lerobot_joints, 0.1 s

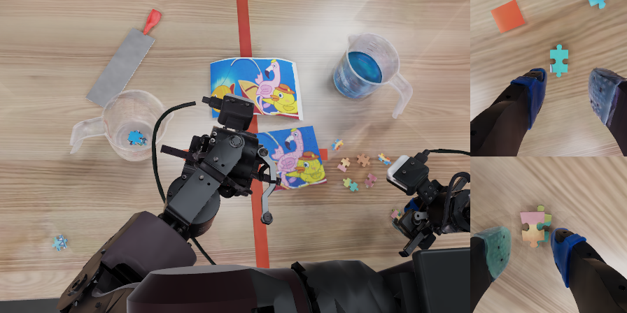R joints 11 58 -61 85 44 6 -23, 177 -227 15, 15 15 -98, 69 -72 0, 25. L joints -17 -18 44 87 -23 21 69, 246 77 50, 21 -6 -98, -29 -96 0, 27. Camera 2 199 853, 31 -18 -93, -6 -98 17
{"right_j1.pos": 10.5, "right_j2.pos": 58.4, "right_j3.pos": -61.2, "right_j4.pos": 85.4, "right_j5.pos": 44.2, "right_j6.pos": 5.6, "right_j7.pos": -23.0, "right_grip.pos": 27, "left_j1.pos": -17.5, "left_j2.pos": -18.5, "left_j3.pos": 43.7, "left_j4.pos": 86.7, "left_j5.pos": -23.3, "left_j6.pos": 20.8, "left_j7.pos": 68.7, "left_grip.pos": 29}

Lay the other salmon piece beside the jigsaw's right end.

{"right_j1.pos": 10.5, "right_j2.pos": 58.4, "right_j3.pos": -61.2, "right_j4.pos": 85.4, "right_j5.pos": 44.2, "right_j6.pos": 5.6, "right_j7.pos": -23.0, "right_grip.pos": 28, "left_j1.pos": -16.7, "left_j2.pos": -19.1, "left_j3.pos": 43.3, "left_j4.pos": 87.2, "left_j5.pos": -23.8, "left_j6.pos": 20.6, "left_j7.pos": 68.1, "left_grip.pos": 30}
